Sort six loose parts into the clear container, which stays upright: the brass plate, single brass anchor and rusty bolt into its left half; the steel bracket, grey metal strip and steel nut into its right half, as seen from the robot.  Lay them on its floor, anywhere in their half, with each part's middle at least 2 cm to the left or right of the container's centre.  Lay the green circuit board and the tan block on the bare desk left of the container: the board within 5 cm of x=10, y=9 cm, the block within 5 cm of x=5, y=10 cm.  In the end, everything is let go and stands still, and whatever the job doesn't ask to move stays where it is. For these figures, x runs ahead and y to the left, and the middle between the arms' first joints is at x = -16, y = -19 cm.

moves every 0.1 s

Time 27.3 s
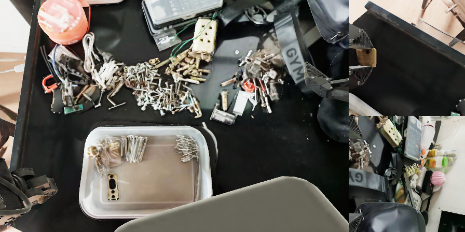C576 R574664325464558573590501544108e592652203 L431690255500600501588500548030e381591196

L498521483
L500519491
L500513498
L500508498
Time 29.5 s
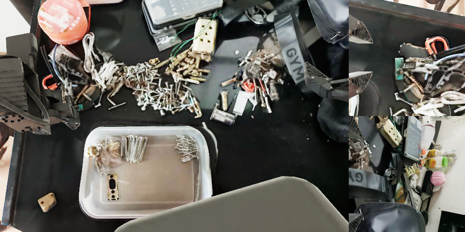C576 R574664325464558573590501544108e592652203 L438690291500600499598500521049e387601232

L506499537501505500500
L503499526500503500500
L503497521501502500500
L502497514
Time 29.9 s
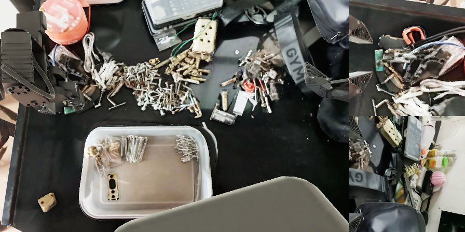C576 R574664325464558573590501544108e592652203 L440690302500600499599500516049e393603242

L501498510
L500498506
L500498503
L500498502
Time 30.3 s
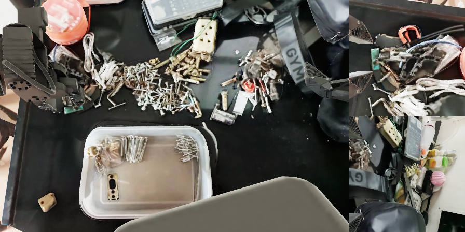C576 R574664325464558573590501544108e592652203 L440690304500600499599500516049e393603244

L500498501
L500498501
L501498501e500495502
L500498501
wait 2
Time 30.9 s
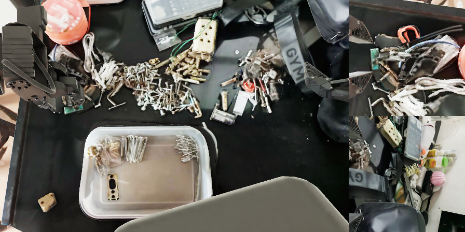C576 R574664325464558573590501544108e592652203 L440690304500600500599500515049e393602244

hold
L502509498500497500500
L503516497500495500500
L503519494499496500500
L502514495
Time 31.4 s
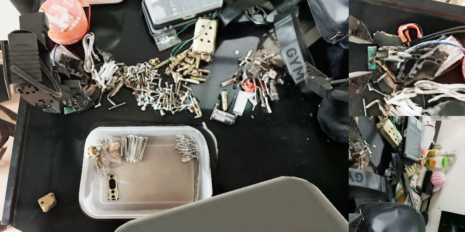C576 R574664325464558573590501544108e592652203 L441694304500600500598500521049e393604243

L502511497
L500510499
L500510499
L500509499
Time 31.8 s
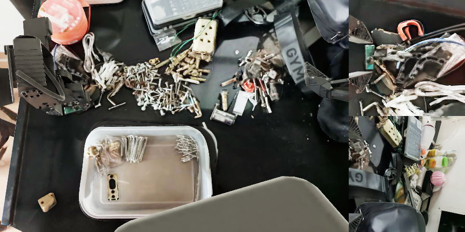C576 R574664325464558573590501544108e592652203 L441698303500600500598500521049e394605244

L500508499
L499507499
L500507499
L500506499
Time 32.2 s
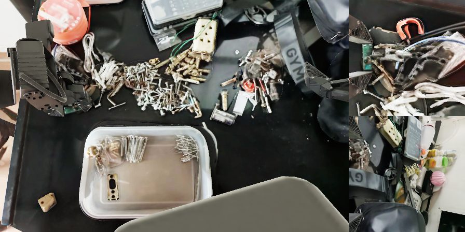C576 R574664325464558573590501544108e592652203 L441701303500600500598500521049e395606244

L500504499
L500502499
hold
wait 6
L500500500500499500460
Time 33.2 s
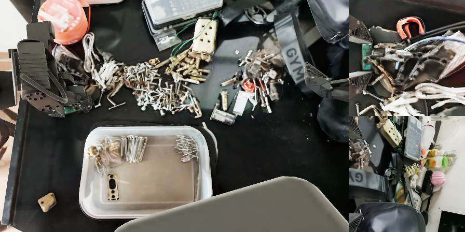C576 R574664325464558573590501544108e592652203 L441701303500600500598500521045e395607244

L499500500500499500460
L499501500500500500460
L499501500500500500460
L499500500500500500460
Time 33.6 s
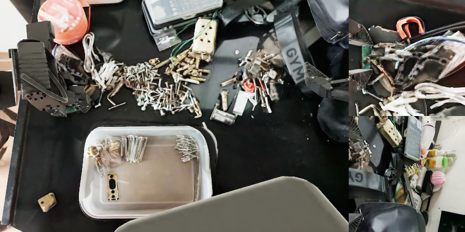C576 R574664325464558573590501544108e592652203 L441701303501600500598499521041e395606244

hold
L499492499
L499483499
L495472490
L492467479
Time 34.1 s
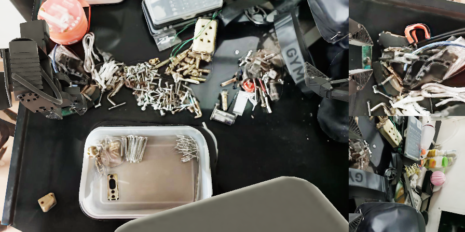C576 R574664325464558573590501544108e592652203 L440694299500600499598500521041e391604239

L486478461
L483489447
L481500441
L483504442
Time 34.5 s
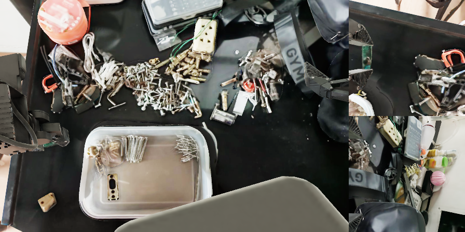C576 R574664325464558573590501544108e592652203 L433691279500600501598500521041e383599221

L488513456
L492521469
L496522482
L498519491
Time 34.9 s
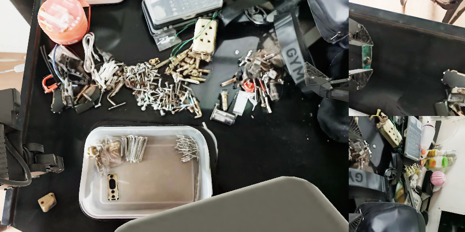C576 R574664325464558573590501544108e592652203 L430698268500600500598500521041e382598212

L500513498
L500508499
L500504500
hold
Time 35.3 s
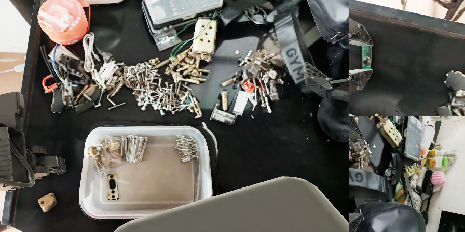C576 R574664325464558573590501544108e592652203 L430701268500600500598500521041e382599213

hold
hold
R498500501496499503460 L500500500500500500514
R497499501492498506460 L500499500500500500509
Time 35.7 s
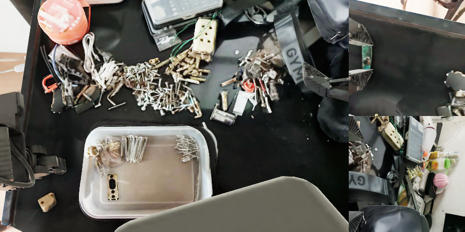C576 R573665324461560570589506545095e594653206 L430701268500600500598500521045e382599213

R495496504488497508460 L500492500500500500507
R493498503487496511470 L500484500
R496494506492498506485 L499487502
R496500501489501503493e557467523 L499477503
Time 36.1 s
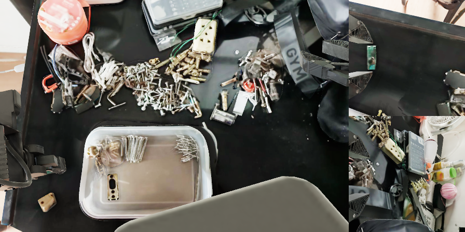C576 R568665324450564558585523548057e602651219 L430696267501600499598500522049e381597211

R494503496483502504500e561460530 L499464502
R487505490478504505500e556460535 L496453509
R482503486475505506500e558452534 L493450512
R477504480473508505500e561443528 L488464519
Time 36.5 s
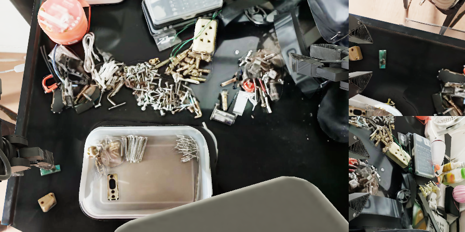C576 R563668324448569550584531544056e614643225 L428680269501600499598499521049e381593209

R476509475470511503500e557441526 L485480523
R475519469467516499500e548445526 L486491520
R475530465466518495500e535455527 L488496517
R473538461467519491500e519471529 L492498511
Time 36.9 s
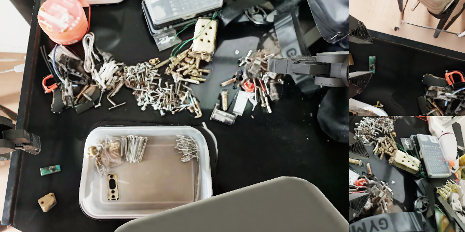C576 R553672317456582537590540517056e625631233 L423677276500600499598500521049e381593212

R470537462472517489500e502490531 L495498508
R463526469480514489500 L498498504
R461520476484515488500 L500498502
R457517477484515489500e474507552 L501498502
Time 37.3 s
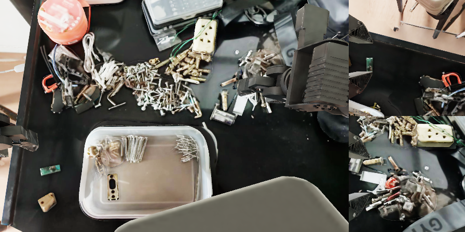C576 R543683307479596519596524485056e621634244 L422677277500600499598500522049e381593212

R456516479485515489500e483473577 L500498502
R472515484487514486500e483455584 L500498501
R477514485488513485500e471457579 L500498501
R488511493492511487500e473466559 L500498501
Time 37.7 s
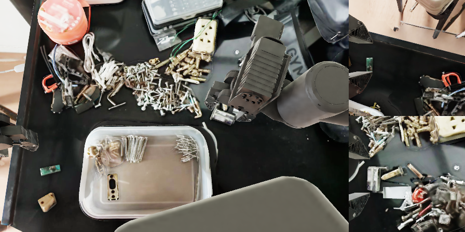C576 R528689298494600501592506462056e612624270 L422677277500600499598500522049e381593213

R494506499497506491500e479476538 L500498501
R498500503500501496500 L500498501
R499499502 L501498501
hold
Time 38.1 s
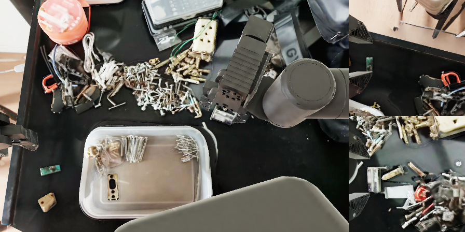C576 R527690298500600500591500459056e608619279 L423676277501600500598500521049e381593212

hold
hold
R502509501500499500500
R502516501500497500500
R503517499500497500500
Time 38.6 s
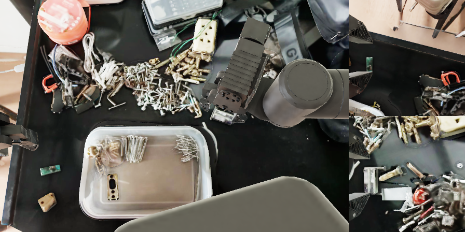C576 R527693298499600500592501461056e608619279 L423676277501600500598499521049e381593212

R503514499e500491506
R502511499e499488508
R503507503
R501507502
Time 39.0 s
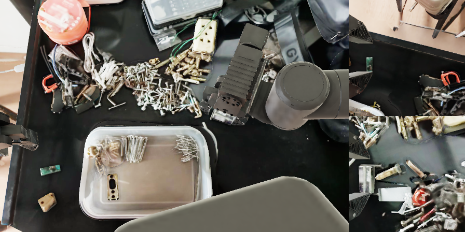C576 R528698298500600500592500462056e608617280 L423676277501600500598500521049e381593213

R500507500
R500506499e497492507
R500506499e497490508
R501504502
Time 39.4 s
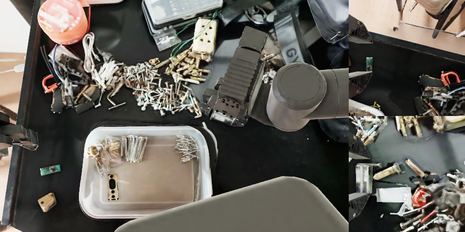C576 R528700298499600500592500462056e607615282 L423676277500600500598500521049e381593213

R500502501
hold
hold
hold
R499500501500500500460
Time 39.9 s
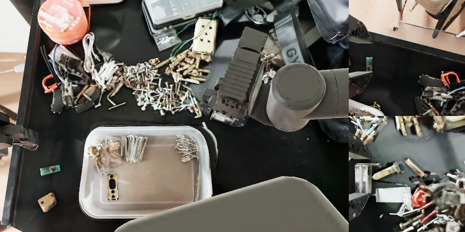C576 R528700298500600500592500462052e607615282 L423676277500600500598500521049e381593213

R499500501500500500460
R500500500500500500460
R500500500500500500460e499496503
R500500500500500500460e499496503
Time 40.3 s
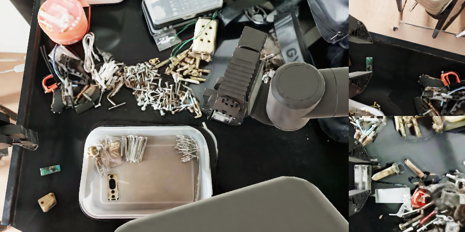C576 R528700298500600500592500462045e607614282 L423676277500600500598500521049e381593213

R500500500500500500460
hold
hold
R500492499
R500483499
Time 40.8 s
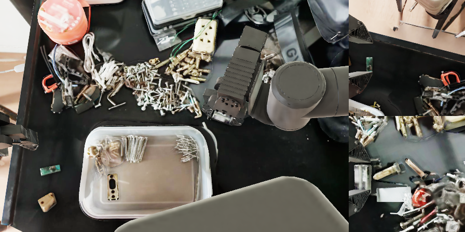C576 R528699298500600499592500462045e606613283 L423676277500600500598500521049e381593213

R496469496500498500490
R491461491501496500490
R478468475501493501490e486487515
R467478460500491501490e472494520
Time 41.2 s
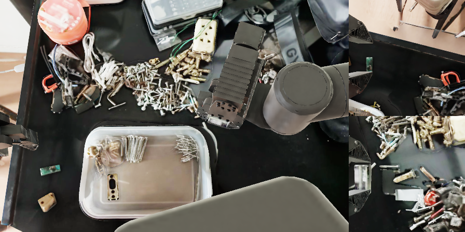C576 R522686291500600499594500467045e603610286 L423676277500600500598500521049e381593213

R463489450500489500490
R462497448500489500490
R462501445499488500490
R463501444499489500490e438506515
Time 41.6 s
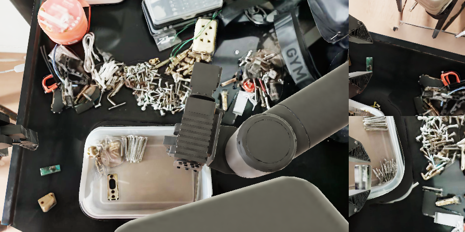C576 R507685270500600500598500480045e584614292 L423676277500600500598500521049e381593213

R466508448499490500490e437504511
R469514455500491500490
R481524473500495500490
R493530485500497500490
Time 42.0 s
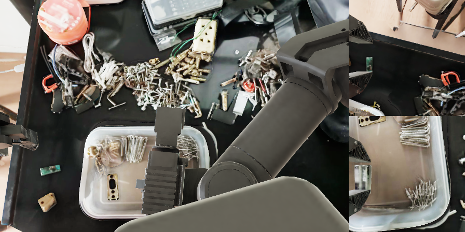C576 R496691256499600500599501490045e565617294 L423676277500600500598500521049e381593213

R500527495e490499500
R501521496e490493503
R501511503
R501508501
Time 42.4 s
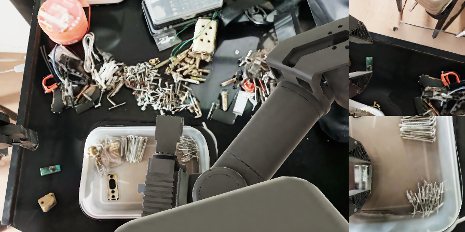C576 R497699255499600500600500490045e562617294 L423676277500600500598500521049e381593213

R500504500
Re497495502
Re497495502
hold
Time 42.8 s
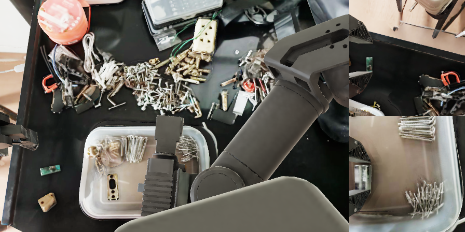C576 R497700255500600500600500490045e561616294 L423676277500600500598500521049e381593213

hold
hold
R500499499500499500514
R500499500500499500509
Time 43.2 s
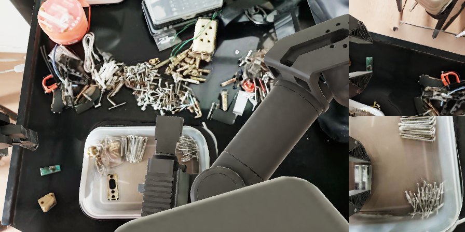C576 R497699255500600500600500491049e561616294 L423676277500600500598500521049e381593213

R500491500500500500507
R500483499e495484506
R502470505e500474510
R504461512500498501500
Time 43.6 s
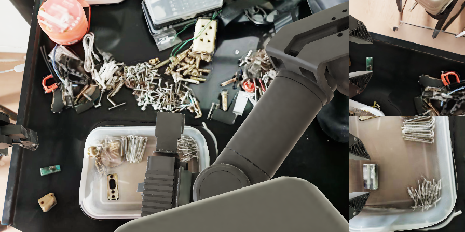C576 R498691255500600499600499491053e563610297 L423676277500600500598500521049e381593213

R515470532500498501500
R525482548501498501500
R532492558501499500500e563470499
R533497559501498500500
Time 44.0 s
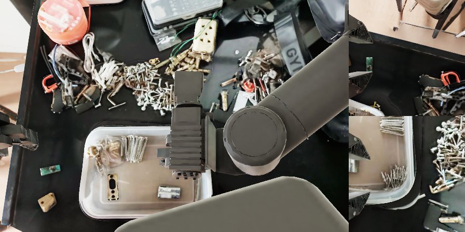C576 R508685273500600498600500497053e582599298 L423676277500600500598500521049e381593213

R533498562502498500500
R535499559501498500500
R533500557e538491485
R532500555501500499500e529496486
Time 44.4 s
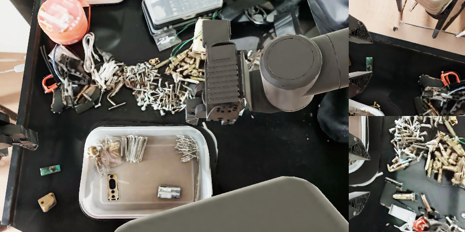C576 R519685293500600499600500501053e599592293 L423676277500600500598500521049e381593213

R526503543
R521506535500500500500
R514508524
R510511517
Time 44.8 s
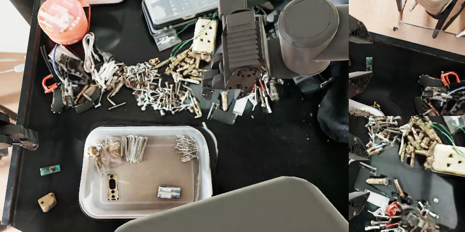C576 R528687308500600499600500502053e604591291 L423676277500600500598500521049e381593213

R505510507
R503509502
R501505499e501507498
R501502499e502506498
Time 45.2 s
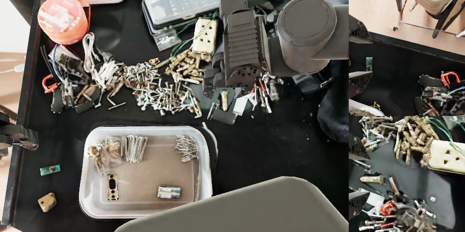C576 R528690309500600500600500502053e603593291 L423676277500600500598500521049e381593213

R501501500
R502501501
R502501501
hold
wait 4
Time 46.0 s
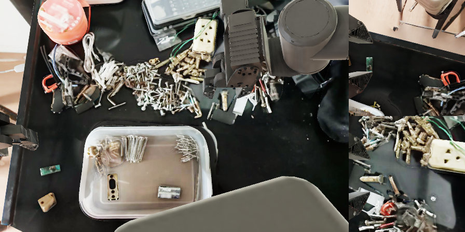C576 R529690309500600499600500502053e604594290 L423676277500600500598500521049e381593213

R500508499500499500467
R500514499500500500467
R500515497500500500476
R499513497500500500492
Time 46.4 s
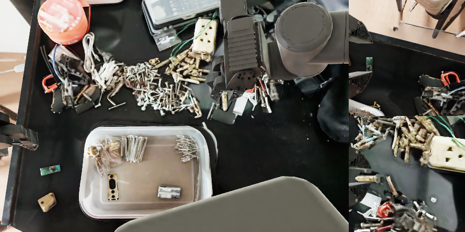C576 R529694309500600500600500502022e603595290 L423676277500600500598500521049e381593213

R499511498
R499509499
R499508499
R499508498e499509499
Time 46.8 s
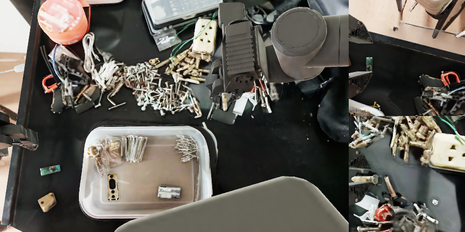C576 R529697309500600500600500502022e602597291 L423676277500600500598500521049e381593213

R500507498e500509498
R500506498
R500505500
R499503500
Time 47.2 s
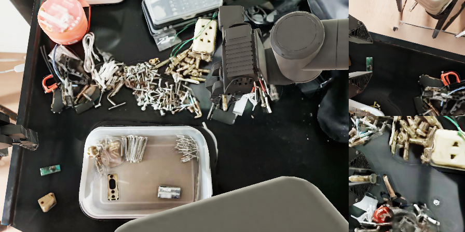C576 R529700309500600500600500502022e602599290 L423676277500600500598500521049e381593213

R498501499
R498501499
hold
hold
